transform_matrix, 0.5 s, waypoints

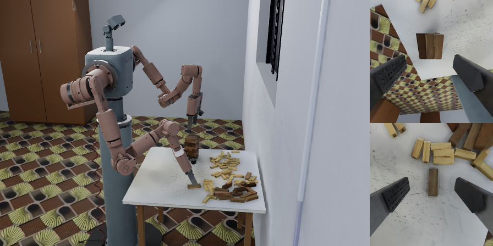R 431 -150 53, 39 12 -91, 29 -96 0, 82. L 398 193 213, -11 3 -99, -24 -97 0, 82. Camera 562 -1776 946, -10 93 -34, 99 10 0
right matrix: 0.871 0.294 0.394 0.431 0.267 -0.956 0.123 -0.150 0.413 -0.002 -0.911 0.053; gripper: 0.082
left matrix: 0.964 -0.240 -0.112 0.398 -0.238 -0.971 0.028 0.193 -0.115 0.000 -0.993 0.213; gripper: 0.082

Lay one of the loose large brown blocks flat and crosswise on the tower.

right matrix: 0.871 0.282 0.402 0.443 0.255 -0.959 0.121 -0.151 0.419 -0.003 -0.908 0.020; gripper: 0.038
left matrix: 0.965 -0.240 -0.109 0.399 -0.239 -0.971 0.025 0.193 -0.112 0.002 -0.994 0.213
